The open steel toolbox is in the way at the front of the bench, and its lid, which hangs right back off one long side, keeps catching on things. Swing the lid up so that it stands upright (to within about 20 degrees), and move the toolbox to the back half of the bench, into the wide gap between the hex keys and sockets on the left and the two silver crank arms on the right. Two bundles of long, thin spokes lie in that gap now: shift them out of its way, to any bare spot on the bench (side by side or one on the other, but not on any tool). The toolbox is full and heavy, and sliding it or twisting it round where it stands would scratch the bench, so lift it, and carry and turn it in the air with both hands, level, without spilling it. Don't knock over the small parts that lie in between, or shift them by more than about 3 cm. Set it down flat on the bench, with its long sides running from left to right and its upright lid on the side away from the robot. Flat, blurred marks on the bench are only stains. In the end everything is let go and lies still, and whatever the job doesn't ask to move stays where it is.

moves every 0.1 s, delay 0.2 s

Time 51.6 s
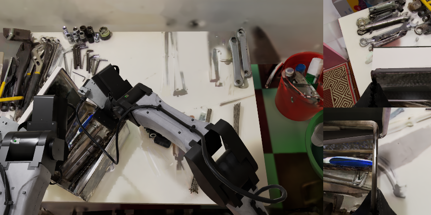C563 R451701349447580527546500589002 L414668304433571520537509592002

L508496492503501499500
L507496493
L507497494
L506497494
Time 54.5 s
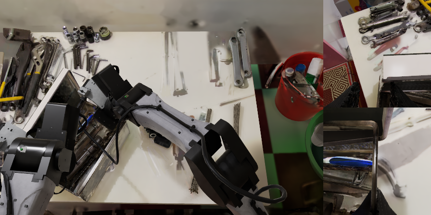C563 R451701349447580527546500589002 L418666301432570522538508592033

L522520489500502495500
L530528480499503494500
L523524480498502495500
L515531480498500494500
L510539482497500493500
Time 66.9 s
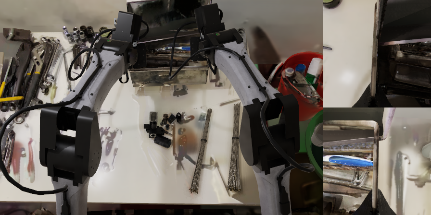C563 R529694399501581559600497503002 L470694392497582557600500505003

R499517501500502503498 L503515504501505499497
R498518499499501503498 L504516503501506500497
R498519499499501503498 L504517502500506499497
R498519499499501503498 L503518502500505499497
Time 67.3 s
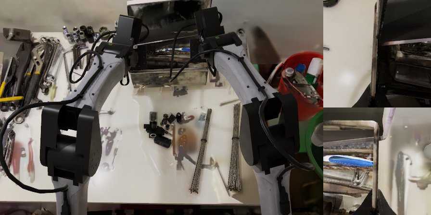C563 R529696399501580560600497503002 L470696392497581558600500505003

R498518499499501503498 L503516501500505499497
R498515499499501503498 L503513501500505499497
R498513499498501503498 L503511501500505499497
R497512499498501503498 L503510501500505499497
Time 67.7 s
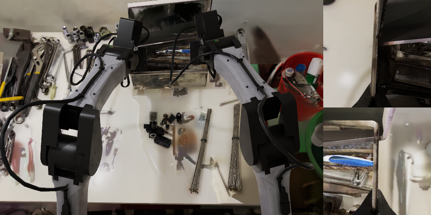C563 R529699399501580560600497502002 L471699392497581558600500505003

R497511499498501503498 L503510501500505499497
R497511499498501503498 L503510501500505499497
R498511498498501503498 L503509501500505499497
R498509497498501503498 L503507500499505500497
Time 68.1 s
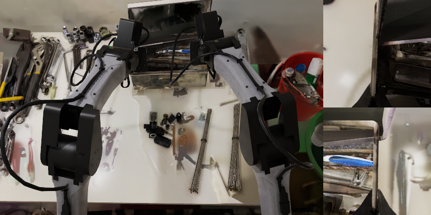C563 R529699400501580561600497503002 L471699393497581559600500505003

R498507497498501503498 L503504500499505500497
R498506497498501502498 L503504499499504500497
R498505497 L503504499499503499497
R498504497 L503504498
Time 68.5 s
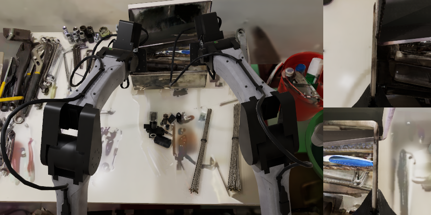C563 R529700400501580560600498502002 L471700393498580559600500503003

R498504498 L503504498
R498504498 L503504498
R498503498 L503504498
R499505498 L503506497
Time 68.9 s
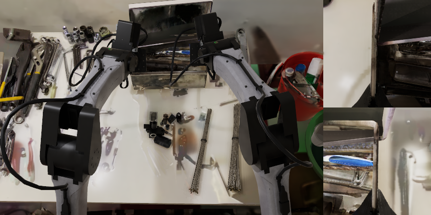C563 R529701400501580560600498501002 L470700393499580560600500501003

R499508498 L503509497
R499507498 L503509497
R499507499 L502508497
R500507499499499500532 L502508496497499499531
R500506499499499500532 L502508496497499499531
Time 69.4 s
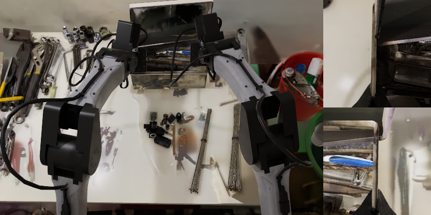C563 R529701400501580560600499500002 L471700394500580560600500500003

R500510494496499500521 L502509494496498498521
R502520483490500499500 L502513490494496496500
R503523480488500499500 L502514489493495495500
R503523480488500499500 L502513490493495495500
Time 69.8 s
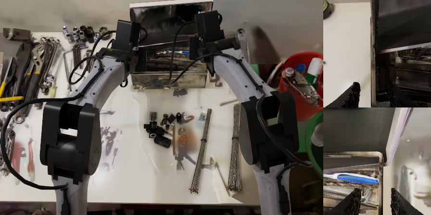C563 R528697404499574568600501501033 L471699396499577563600504497032

R503508475488500499500 L502499485494496496500
R502494470488500499500 L501484481494497497500
R502478465490500499500 L501468476496498498500
R502466463492500499500 L500451473498499498500
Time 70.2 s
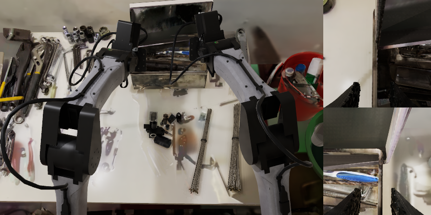C563 R528697403499575566600500501033 L470700394499579561600502499032

R501462455492500499500 L501433466501499497500
R500469447490500499500 L502425459503500497500
R498483445488500498500 L502433457502500497500
R497493448487501498500 L502447458
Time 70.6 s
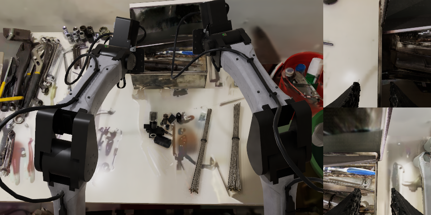C563 R529680397498573568600501501033 L470692388498582558600502501032

R498504457487501498500 L501466466
R500512464487502498500 L499479471
R503519472488502498500 L499486479
R503522477489503498500 L499486484
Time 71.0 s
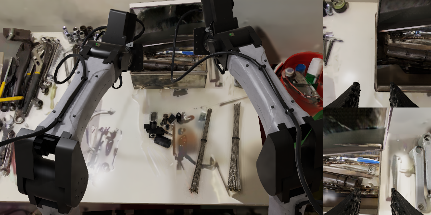C563 R528668387497573568600502503033 L471677379500580560600500500032

R502522481489502498500 L500484488
R502520483490502498500 L500483490
R501518483491502498500 L501483490
R501518484491502498500 L501482491
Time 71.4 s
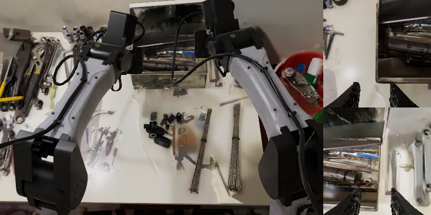C563 R529669385497575566600501503033 L470678377500582557600500500032

R501516485492502498500 L501484492
R502512489494502498500 L500489495
R503507493496502498500 L499498498
R503503497 L499504500
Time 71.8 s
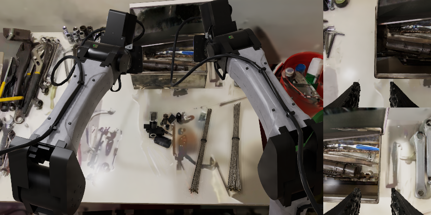C563 R528672382498579562600501502033 L471673375500581559600499500032

R502501500 L499505500
L499504501
R500499502 L499503501
R499499502 L499503501
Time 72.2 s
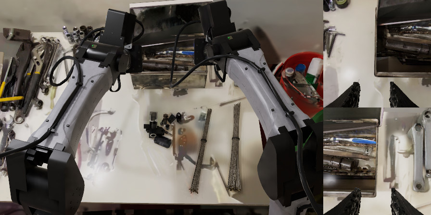C563 R529674380500580559600499501033 L471673374500581559600499501032

R499499502 L500503501
R499499502 L500502501
R499499502 L500502501
R499499502 L500502501
R499499502 L500502501
R499499502 L500502501
R499499502 L500502501
R500499502 L500502501
R500499502 L500502501
R499499502 L500502501
R499499502 L500502501
R500499502
R500499502
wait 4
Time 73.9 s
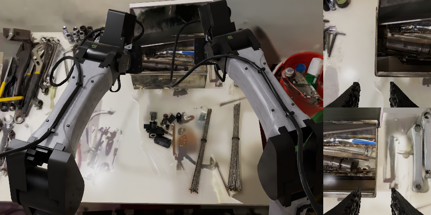C563 R529673381500580560600499501033 L471673374500581559600499501032

hold
hold
hold
hold
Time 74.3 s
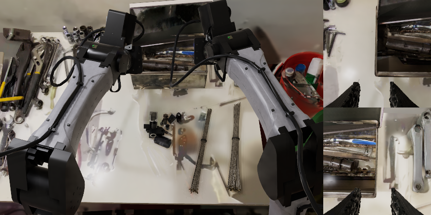C563 R529673381500580560600499501033 L471673374500581559600499501032

done
